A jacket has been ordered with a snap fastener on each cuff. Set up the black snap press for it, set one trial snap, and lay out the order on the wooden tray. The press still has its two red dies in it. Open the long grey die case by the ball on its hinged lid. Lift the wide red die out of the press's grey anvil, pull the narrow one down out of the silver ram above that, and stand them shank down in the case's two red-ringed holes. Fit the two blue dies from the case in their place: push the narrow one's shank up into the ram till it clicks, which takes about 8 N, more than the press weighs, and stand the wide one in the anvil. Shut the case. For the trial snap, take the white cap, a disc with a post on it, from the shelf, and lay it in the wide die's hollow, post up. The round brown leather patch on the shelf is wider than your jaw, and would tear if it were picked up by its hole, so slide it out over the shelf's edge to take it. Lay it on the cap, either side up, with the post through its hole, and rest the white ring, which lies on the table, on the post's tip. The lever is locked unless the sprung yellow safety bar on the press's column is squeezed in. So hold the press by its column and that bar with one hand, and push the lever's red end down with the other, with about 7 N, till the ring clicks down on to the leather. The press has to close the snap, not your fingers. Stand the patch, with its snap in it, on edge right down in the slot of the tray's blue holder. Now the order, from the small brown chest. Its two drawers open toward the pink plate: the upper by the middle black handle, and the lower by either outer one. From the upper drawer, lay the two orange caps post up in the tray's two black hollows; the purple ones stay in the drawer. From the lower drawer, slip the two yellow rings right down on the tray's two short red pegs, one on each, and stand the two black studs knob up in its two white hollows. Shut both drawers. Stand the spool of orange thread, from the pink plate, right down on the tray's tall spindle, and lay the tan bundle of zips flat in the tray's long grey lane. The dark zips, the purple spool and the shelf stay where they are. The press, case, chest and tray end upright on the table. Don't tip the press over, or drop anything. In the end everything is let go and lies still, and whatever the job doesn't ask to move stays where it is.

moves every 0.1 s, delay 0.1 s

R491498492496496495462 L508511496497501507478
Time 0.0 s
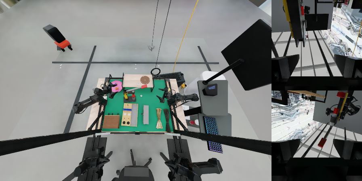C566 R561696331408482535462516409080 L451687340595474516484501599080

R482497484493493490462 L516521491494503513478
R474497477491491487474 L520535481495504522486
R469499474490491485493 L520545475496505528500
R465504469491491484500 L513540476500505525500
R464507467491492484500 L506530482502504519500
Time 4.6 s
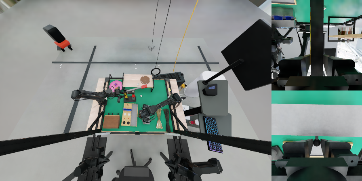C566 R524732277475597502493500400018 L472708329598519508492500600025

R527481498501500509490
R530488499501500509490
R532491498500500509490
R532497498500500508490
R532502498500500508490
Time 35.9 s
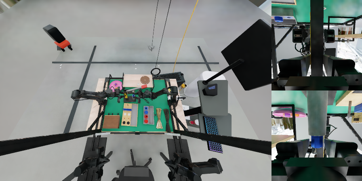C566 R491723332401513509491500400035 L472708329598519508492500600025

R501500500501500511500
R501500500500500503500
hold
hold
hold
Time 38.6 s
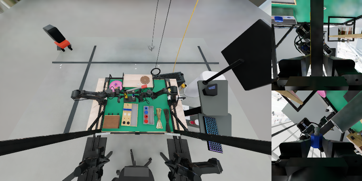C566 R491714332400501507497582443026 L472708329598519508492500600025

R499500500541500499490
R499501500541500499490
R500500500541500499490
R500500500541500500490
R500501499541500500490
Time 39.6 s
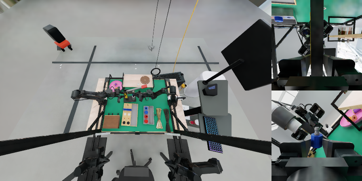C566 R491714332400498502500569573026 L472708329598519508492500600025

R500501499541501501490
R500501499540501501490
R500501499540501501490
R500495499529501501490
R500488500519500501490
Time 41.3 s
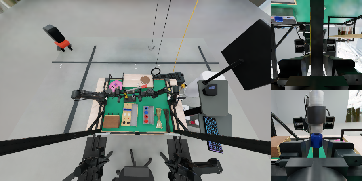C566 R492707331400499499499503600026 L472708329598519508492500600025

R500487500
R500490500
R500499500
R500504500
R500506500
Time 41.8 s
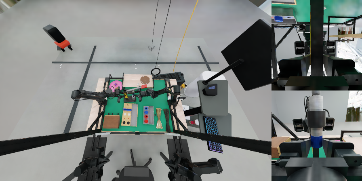C566 R491705331400498499499502600026 L472708329598519508492500600025

R500508500
R500506500
R501504500
R501503500
R501504500
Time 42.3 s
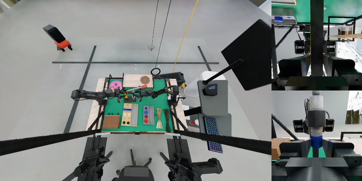C566 R491706331400495499499502600026 L472708329598519508492500600025

R500503500
R500503500
R500502500
R500502500
R500502500
R500502500
hold
R501501500500500500524
R501501500500500500524
R500500500500500500519
R499496500
R499497500
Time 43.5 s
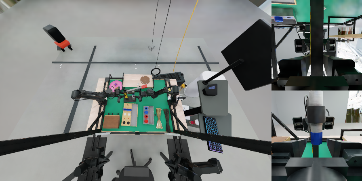C566 R492707331400496500499502600049 L472708329598519508492500600025

R500498500
hold
R514500500
R528501500
R526504496484500497500
R517505491468499495500
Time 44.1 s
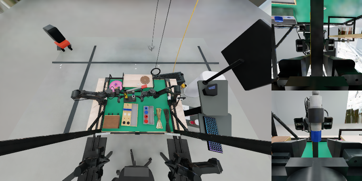C566 R499707331400497500500508600049 L472708329598519508492500600025

R509506488460500494500
R505506489460501493500
R503506490460502493500
R503506490460502493500
R504507489460503494500
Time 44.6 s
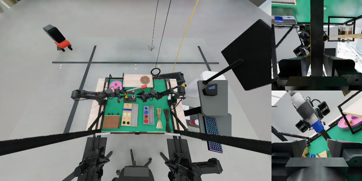C566 R502710326400509502507570571049 L472708329598519508492500600025

R505507489460505494500
R507508488460506494500
R507508488461506493500
R508509487461507493500
R509510484460508493500
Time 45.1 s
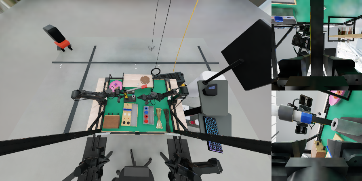C566 R506714320402521503521597509049 L472708329598519508492500600025

R510512481461510493500
R511513480461510493500
R513515477462511493500
R514516475462512493500
R516518472463513492500
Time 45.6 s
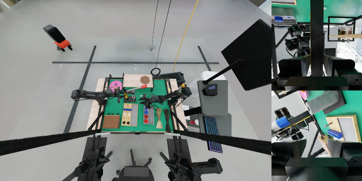C566 R512721309406535503526577443049 L472708329598519508492500600025

R519519470463514492500
R523521467463516493500
R526523465464517493500
R529522464466517494500
R532523463468517495500
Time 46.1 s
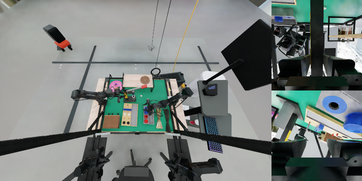C566 R523731293412548504510525404049 L472708329598519508492500600025

R528518471475514497500
R523513479482511498500
R512507491492506499500
R504503497498502499500
hold
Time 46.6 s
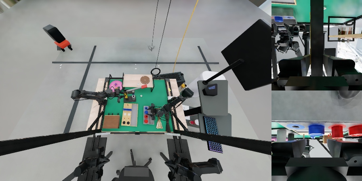C566 R532736284414551505493499400049 L472708329598519508492500600025

hold
hold
hold
R498507499
R496514499
R496516500
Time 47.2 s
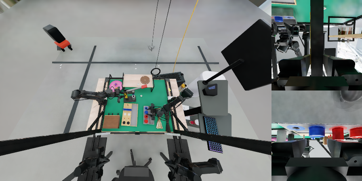C566 R532739283414551505494499400049 L472708329598519508492500600025

R497516501
R499509500
R500503500
hold
hold
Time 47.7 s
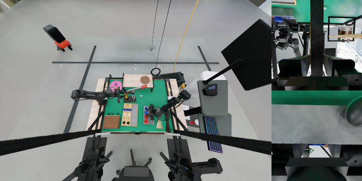C566 R531743283414551505494499400049 L472708329598519508492500600025

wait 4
R500500500500500501476
R500500500500500501476
R501501500500500500485
R500500500500500500488
R500500500500500500488
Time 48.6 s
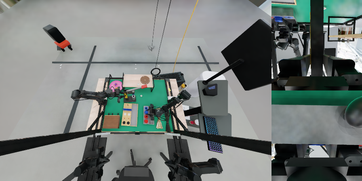C566 R531743283414551505494499400038 L472708329598519508492500600025

R500500500500500500488
R500485500
R500471500
R493463505
R487463511500500499490
R471474528500501498490
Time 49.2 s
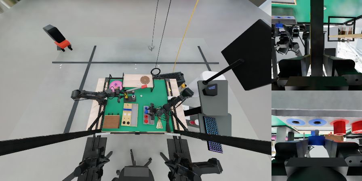C566 R528730285414552505493499400038 L472708329598519508492500600025

R458484542500501497490
R456488553
R460487555
R466487559500501500490
R470486562500501501490
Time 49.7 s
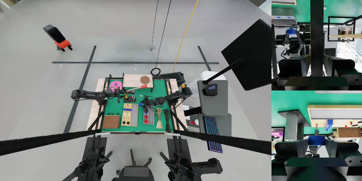C566 R511724308416554506492499400038 L472708329598519508492500600025

R470487559501500502490
R468487554501500503490
R467491532
R467495513
R481499502
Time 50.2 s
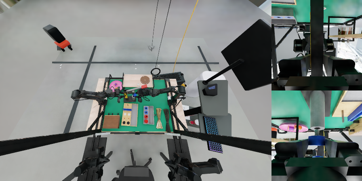C566 R493719331415552507491499400038 L472708329598519508492500600025

R494500501
hold
hold
hold
hold
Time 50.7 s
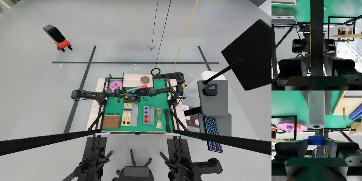C566 R492720331415552507491499400038 L472708329598519508492500600025

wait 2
R500506501
R500512501
R500514500
R499513499
R499508500
R500503500
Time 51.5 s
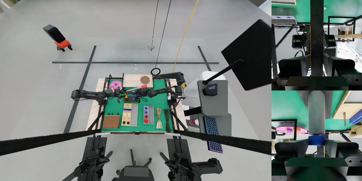C566 R492725332415552507491499400038 L472708329598519508492500600025

hold
hold
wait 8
R500501500501500500514
R499500499500500500510
R500500500500500500508
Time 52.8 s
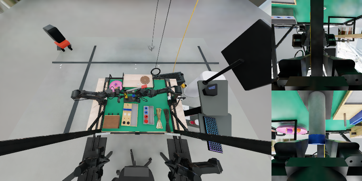C566 R492725332415552507491499400048 L472708329598519508492500600025

hold
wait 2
R514500499
R529500497
R536502478498499496500
R536502460495499493500
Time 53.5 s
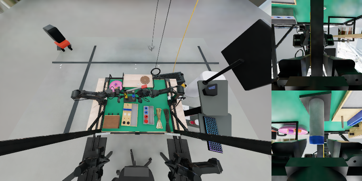C566 R501725329416553507491499400048 L472708329598519508492500600025

R537502446493499492500
R539504444493499491500
R544505447495499491500
R548506451496500490500
R552509456498500490500
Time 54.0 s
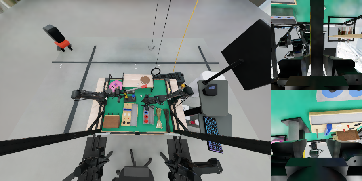C566 R521726302425566500492490401048 L472708329598519508492500600025

R555509460499500491500
R557513464500499492500
R558516467501499492500
R555521468504499493500
R552525468506499495500
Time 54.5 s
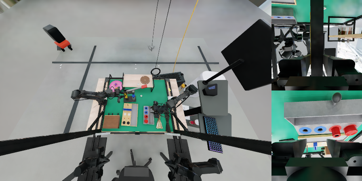C566 R549733283435576500492493401048 L472708329598519508492500600025

R536524474505499498500
R522521479504499499500
R509511489
R503503496
hold
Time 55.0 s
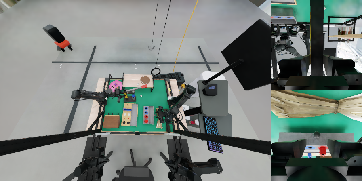C566 R560740275436577503493499400048 L472708329598519508492500600025

hold
hold
R499508500500500500492
R498516500500500501492
R498519501501500501494
R497517501
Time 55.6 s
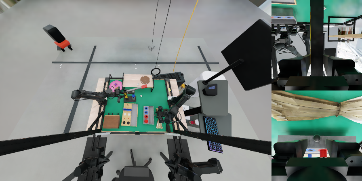C566 R559745275436577503493499400040 L472708329598519508492500600025

R498510501
R500503500
hold
hold
hold
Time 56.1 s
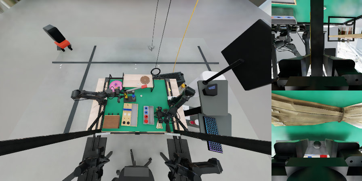C566 R559747275436576504493499400040 L472708329598519508492500600025

hold
R500500500500500500467
R500500500500500500467
R500500500500500500479
R500500500500500500491
R500500500500500500491
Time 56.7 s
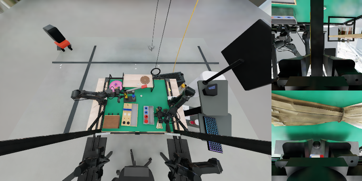C566 R559747275436576504493499400017 L472708329598519508492500600025

R500500500500500500491
R500488500500500497490
R499476501499500494490
R495469501499500492490
R492469502499500491490
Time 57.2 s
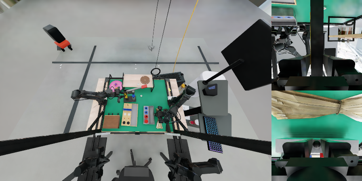C566 R558740275441581504493499400017 L472708329598519508492500600025

R485470501499500491490
R480472502500499492490
R475477502500499492490
R472480502499499492490
R469486502499500492490
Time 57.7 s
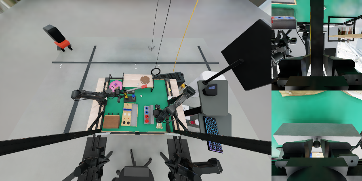C566 R548728277455589503493499400017 L472708329598519508492500600025

R467489502499500492490
R466494501499500493490
R465499501499499493490
R466506501499499492490
R467510501499500492490
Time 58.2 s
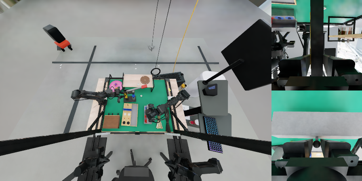C566 R532727278469595502493500400017 L472708329598519508492500600025

R471517500499500492490
R474522500499500492490
R481524500500500493490
R486523499500500494490
R492513499499500497490
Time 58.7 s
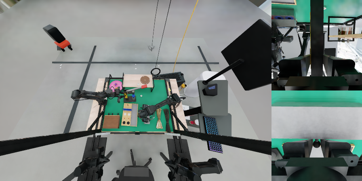C566 R522739278483599501493500400017 L472708329598519508492500600025

R496504499
R498499500
hold
R498499500
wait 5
R500500500500500500514
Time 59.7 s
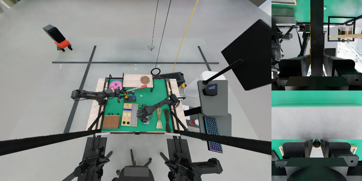C566 R521740278484599500492499400017 L472708329598519508492500600025

R500500499500499500510
R499500500500500500507
hold
hold
hold
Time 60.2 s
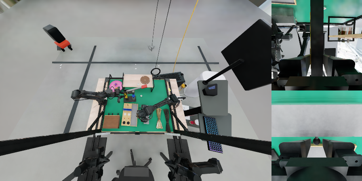C566 R520739278483598500493499400027 L472708329598519508492500600025

R502488503501498500500
R503476506
R510474525500489500500
R517479545500482500500
R526485555501476501500
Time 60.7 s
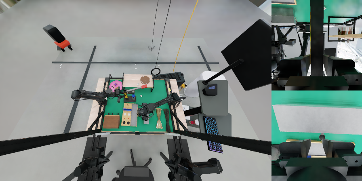C566 R523731288484599498506499400027 L472708329598519508492500600025

R531487555501475502500
R531491556498478506500
R529494556494481511500
R511494553488498519500
R493491549483512524500
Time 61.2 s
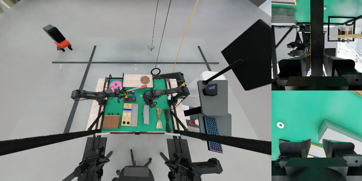C566 R537726316471594484537496407027 L472708329598519508492500600025

R479485547480520526500
R474480545480521526500
R474472547485516526500
R477466550491512526500
R477466553501505524500
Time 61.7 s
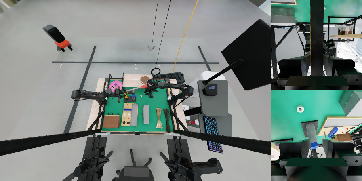C566 R526717337430568476512479403027 L472708329598519508492500600025

R476469552508501522500
R473480554511500518500
R471491554511500514500
R476500542509500509500
R483504531506500505500
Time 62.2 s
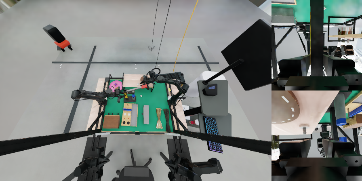C566 R512707365411544486514497401027 L472708329598519508492500600025

R491503515502499502500
R497500505
hold
hold
hold
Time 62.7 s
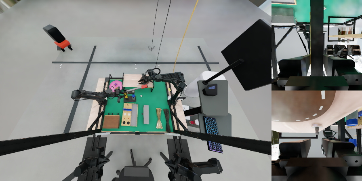C566 R510708369411543486515499401027 L472708329598519508492500600025

hold
R499506500
R497512500
R497516500
R497516499
R498509500
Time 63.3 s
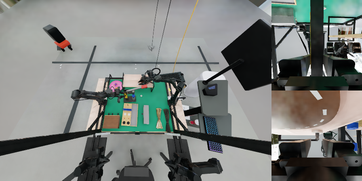C566 R509713369411542486515500401027 L472708329598519508492500600025

R499503500
hold
hold
R500500501500501500473
R500500501500501500472
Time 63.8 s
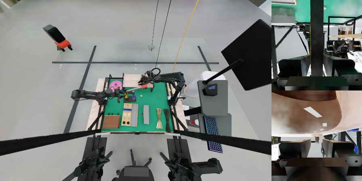C566 R508714369411543486515499401015 L472708329598519508492500600025

R500500500500500500484
R500500499500500500491
R500500500501500500491
R500500500500500500491
R500495500
R500490500
R495489487501502499491
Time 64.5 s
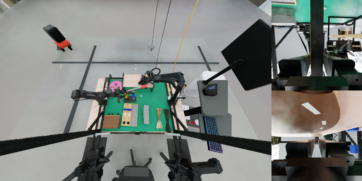C566 R508713369411543487514499401009 L472708329598519508492500600025

R489490473501504498491
R485499457500507498491
R484506449500510498491
R489512443500511499491
R494513443500511500491
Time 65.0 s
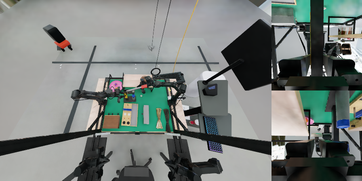C566 R502713347411546498502501400009 L472708329598519508492500600025

R491511451499510503491
R484508458498510504491
R478503478499506503491
R476501495
R485500504
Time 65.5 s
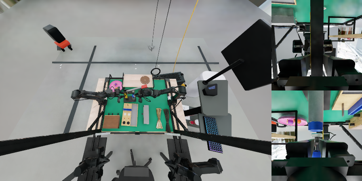C566 R494716332410542509490499401009 L472708329598519508492500600025

R495500501
hold
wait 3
R500503500
R500507499
R500508499
